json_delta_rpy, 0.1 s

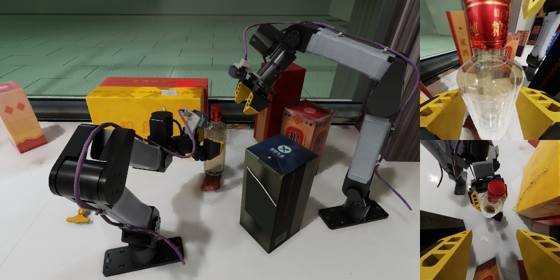R 222 -12 299, 0 64 -77, 100 2 2, 64. L 219 71 193, 26 -96 -11, -96 -26 5, 68. Camera -433 238 619, 82 -19 -54, -22 -97 0

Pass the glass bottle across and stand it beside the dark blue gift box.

{"left": {"position": {"x": -4.2, "y": -10.8, "z": -5.1}, "rotation": {"roll": 0.4, "pitch": 0.6, "yaw": -1.7}, "grip": 0.61}}
